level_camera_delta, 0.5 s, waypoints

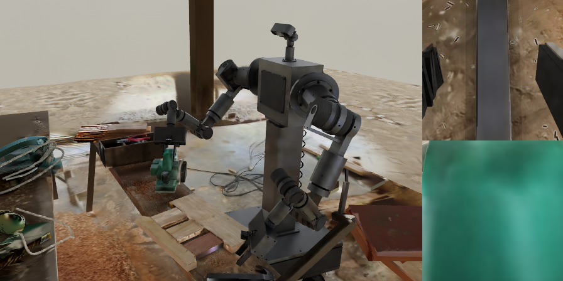R -217 736 1747, -3 77 -63, -100 0 5, 42. L 101 824 1074, -57 82 2, 4 0 100, 47. Camera 935, 0 34 94, 100 0 0

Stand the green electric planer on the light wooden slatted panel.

R614515339500447500458 L500500500500500500499
